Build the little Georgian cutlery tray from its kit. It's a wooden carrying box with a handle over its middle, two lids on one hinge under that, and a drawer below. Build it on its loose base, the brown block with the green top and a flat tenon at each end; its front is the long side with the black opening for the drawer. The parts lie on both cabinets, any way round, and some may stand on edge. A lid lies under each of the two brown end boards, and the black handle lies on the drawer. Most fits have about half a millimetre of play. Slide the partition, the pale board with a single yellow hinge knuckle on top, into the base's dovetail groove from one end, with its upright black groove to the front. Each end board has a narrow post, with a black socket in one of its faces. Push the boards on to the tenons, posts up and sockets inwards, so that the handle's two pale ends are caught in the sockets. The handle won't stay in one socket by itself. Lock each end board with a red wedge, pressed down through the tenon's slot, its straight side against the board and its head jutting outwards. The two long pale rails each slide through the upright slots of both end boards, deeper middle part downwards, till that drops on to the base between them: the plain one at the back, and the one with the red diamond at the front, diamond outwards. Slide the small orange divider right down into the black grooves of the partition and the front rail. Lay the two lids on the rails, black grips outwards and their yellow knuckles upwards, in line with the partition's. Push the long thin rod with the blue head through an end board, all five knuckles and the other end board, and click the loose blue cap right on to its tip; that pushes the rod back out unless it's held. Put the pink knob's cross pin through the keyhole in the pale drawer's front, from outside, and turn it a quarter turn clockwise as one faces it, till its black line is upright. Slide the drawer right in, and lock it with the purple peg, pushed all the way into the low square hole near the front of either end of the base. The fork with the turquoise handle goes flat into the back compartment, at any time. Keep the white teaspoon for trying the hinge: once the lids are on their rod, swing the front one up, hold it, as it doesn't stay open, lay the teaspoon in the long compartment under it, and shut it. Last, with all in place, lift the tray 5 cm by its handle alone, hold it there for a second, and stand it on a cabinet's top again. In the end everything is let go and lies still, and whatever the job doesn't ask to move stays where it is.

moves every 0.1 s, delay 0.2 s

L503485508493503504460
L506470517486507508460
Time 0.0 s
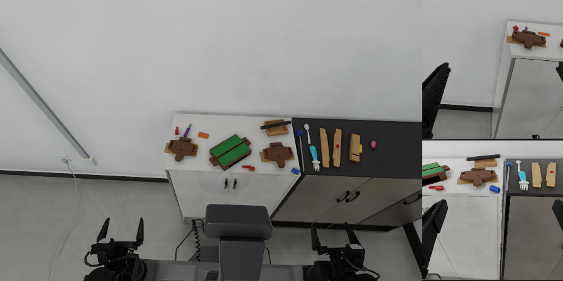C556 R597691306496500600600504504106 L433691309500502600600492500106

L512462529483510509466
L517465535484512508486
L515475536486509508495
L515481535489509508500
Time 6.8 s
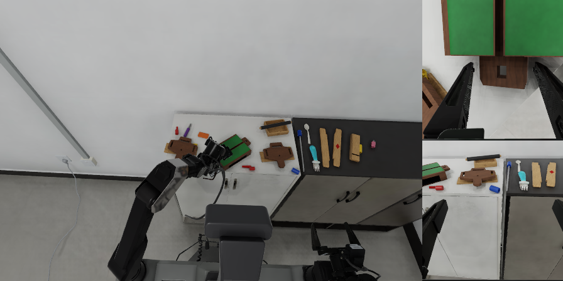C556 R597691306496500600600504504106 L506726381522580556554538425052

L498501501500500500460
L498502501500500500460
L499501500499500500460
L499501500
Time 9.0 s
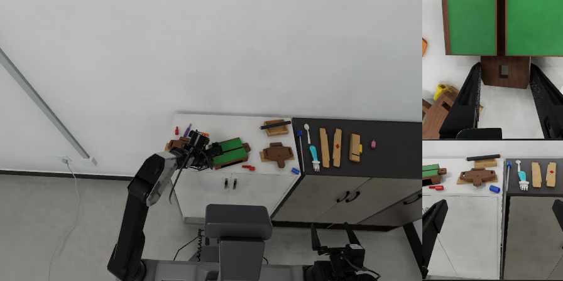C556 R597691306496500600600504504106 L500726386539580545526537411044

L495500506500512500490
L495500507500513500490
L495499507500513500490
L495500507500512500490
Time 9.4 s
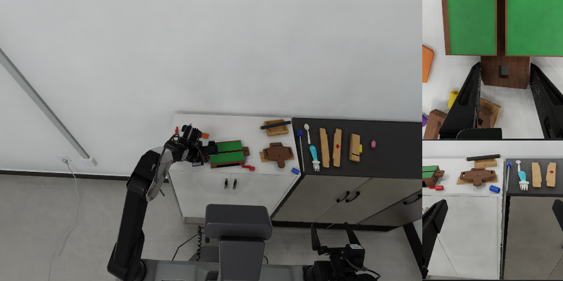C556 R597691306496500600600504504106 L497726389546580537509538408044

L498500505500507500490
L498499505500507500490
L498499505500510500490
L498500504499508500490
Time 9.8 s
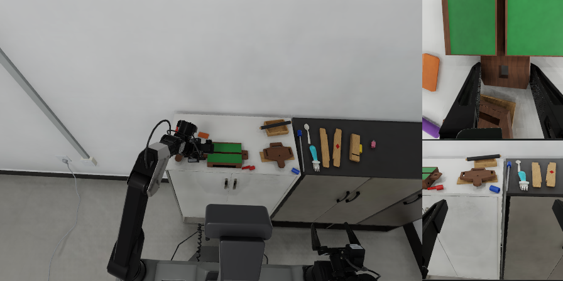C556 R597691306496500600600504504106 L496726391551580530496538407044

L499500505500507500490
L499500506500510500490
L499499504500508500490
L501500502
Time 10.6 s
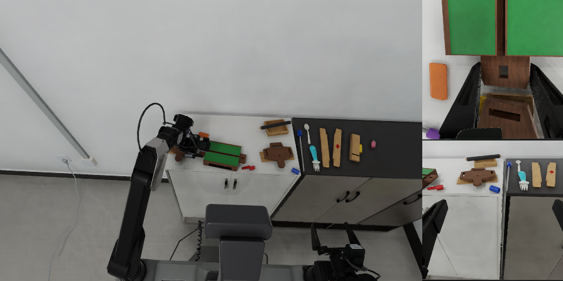C556 R597691306496500600600504504106 L494726394556581521480537409044

R502479521493501499460
R502476528489502498460
R501485522491501499472
R506490526492503499484
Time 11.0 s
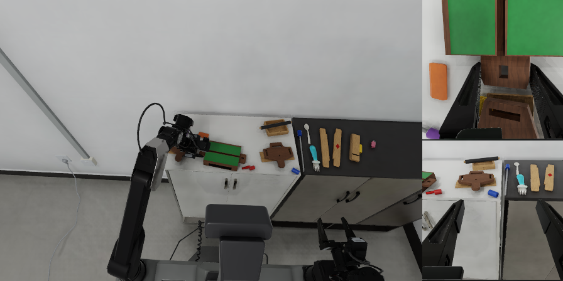C556 R597686310496503600600503504067 L494726394556581521480537409044

R504489531493502499494
R503487537492501500500
R502492529493500500500
R504498530493501499500
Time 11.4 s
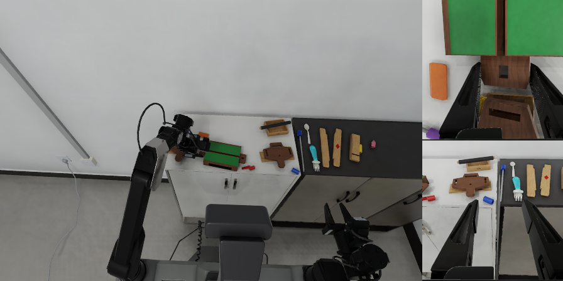C556 R599680320499511599600503500045 L494726394556581521480537409044

R507500535493502499500
R507501541492501499500
R506504531493501499500
R506507531493502500500
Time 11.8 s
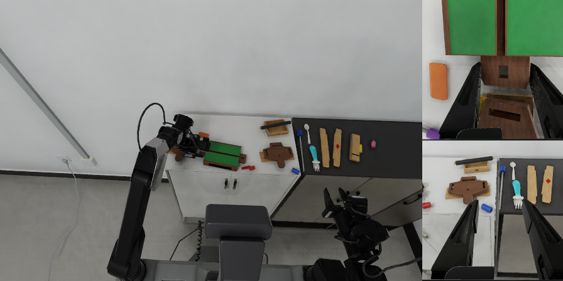C556 R600677332500518598600502500045 L494726394556581521480537409044

R507509534493502500500
R508510540493501500500
R506510530494501500500
R507513529494501500500
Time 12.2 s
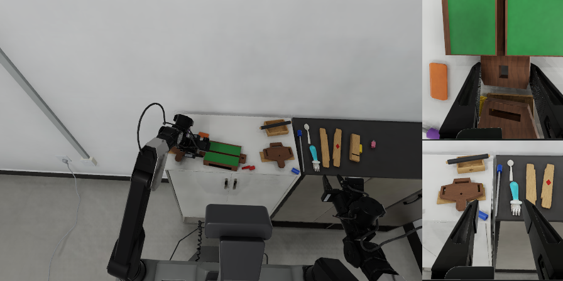C556 R603678343501524597600501499045 L494726394556581521480537409044

R508515531494501500500
R510518537494502500500
R507517527495501500500
R507520526495501500500
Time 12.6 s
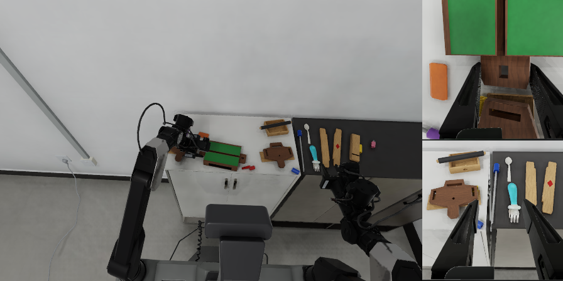C556 R605681355502530595600501497045 L494726394556581521480537409044

R510522528495501499500
R511525533494501500500
R508522524494501500500
R508523523495501500500 L500500500500500500514
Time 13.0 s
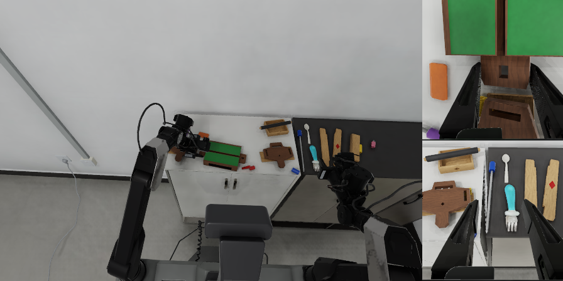C556 R608687365503535594600501496045 L494726394556581521480537409044

R509525524495501500500 L500500500500500500513
R511530528495501500500 L500500500500500500512
R508526520495501501500
R508528519495501501500 L495488498
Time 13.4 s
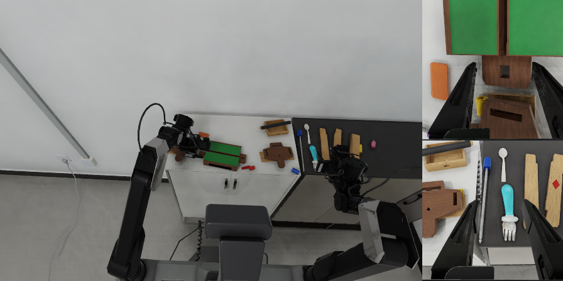C556 R611695374504540592600500495045 L494726394555581521480537409055

R509530520496501500500 L491476497
R511532522496501500500 L488468498
R508529516495501500500 L490470502504499498500
R507525513496501501500 L494482503503499498500
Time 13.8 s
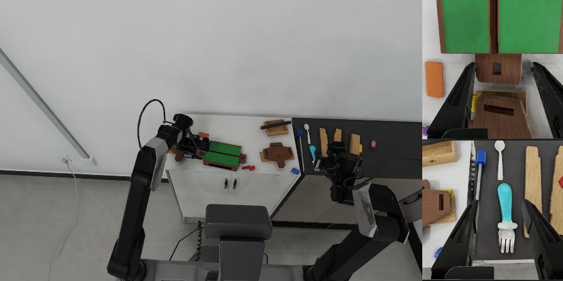C556 R614704381505544590600501494045 L493723392554582518479534408056

R506522511497500500500 L497493502
R507519510498500500500 L498497502
R506518508497501500500 L498497502
R505514506 L499495502
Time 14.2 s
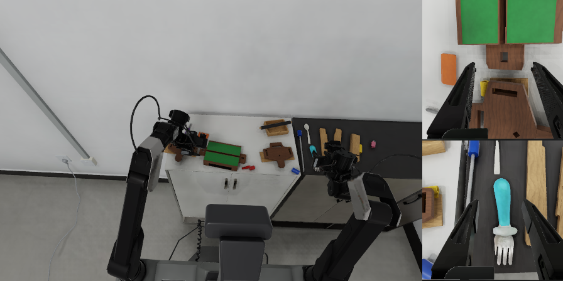C556 R616712386505547588600501494045 L491717392555581521480537409056

R504510505 L499495502
R504509505 L499496502
R504508505499500500500 L499498501
R504508504
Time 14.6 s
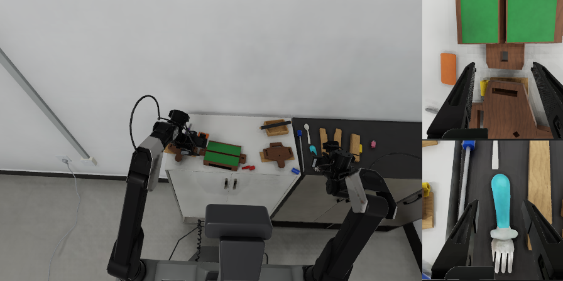C556 R617717388505549587600501494045 L491717392555581521481537409056

R504508504
R503506503
R502504502
R502501501
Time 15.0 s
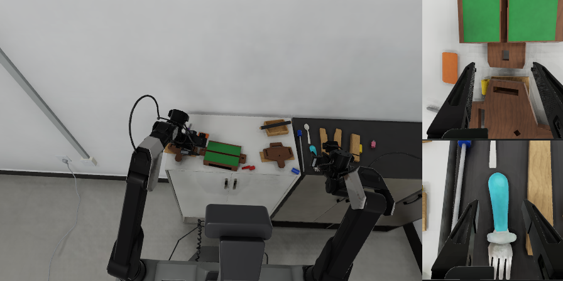C556 R618720389505550586600501494045 L491717392556580521481537409056

hold
hold
hold
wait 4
R500506505
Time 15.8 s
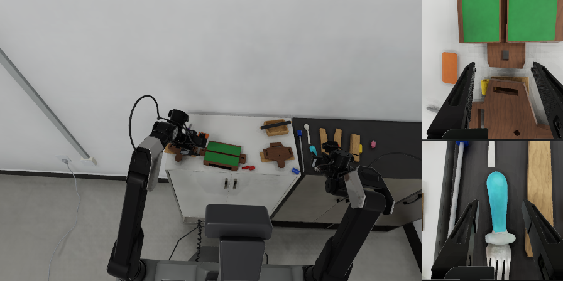C556 R619720390505550586600501493045 L491717392556580521481537409056

R499512509499501500500
R498516510
R498515509
R497511506
R497509505
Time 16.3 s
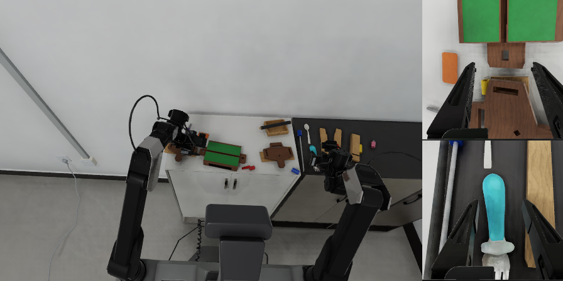C556 R620723392506550586600500492045 L491717392556580521481537409056

R497507505
R497507505
R497507505
R497508505
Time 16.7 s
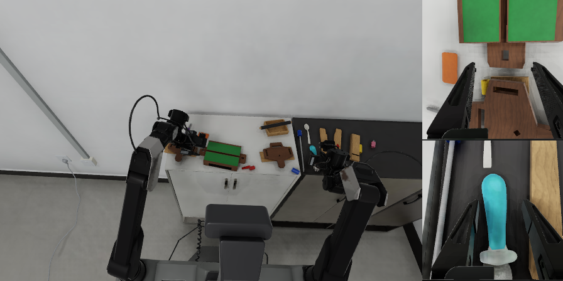C556 R620726394506551586600500492045 L491717392556580521481537409056

R497506504
R497504502500499501460
R497501501500499501460
R497500500500500500469
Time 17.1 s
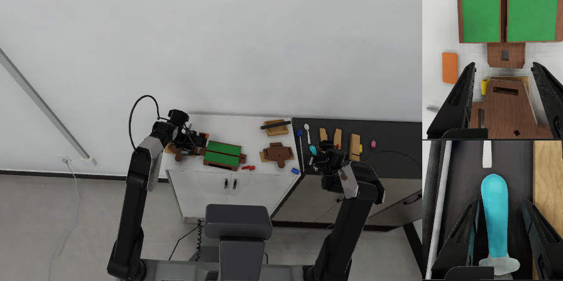C556 R620728396506551586600501492038 L491717392556580521481537409056

R498500500500500500474
R498501500500500500474
R497500500500500500474
R497500500
R499500499
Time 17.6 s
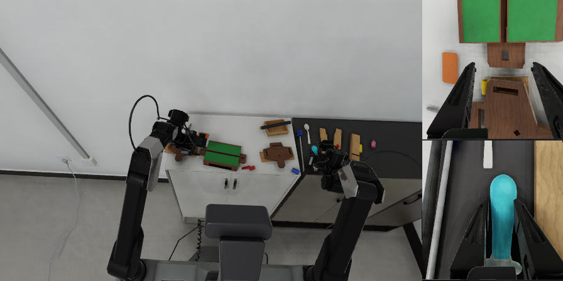C556 R620728396506550586600501493026 L491717392556580521481537409056

hold
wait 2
R498487501500499500490
R495473501500498500490
R480473501501493500490
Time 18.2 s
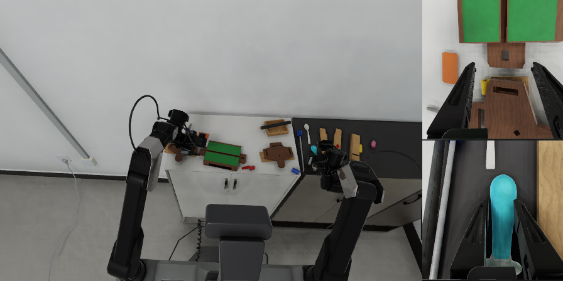C556 R619728396506551586600501493026 L491717392556580521481537409056

R467477503503488500490
R460487501502486500490
R460492500501486500490
R459494499500486500490
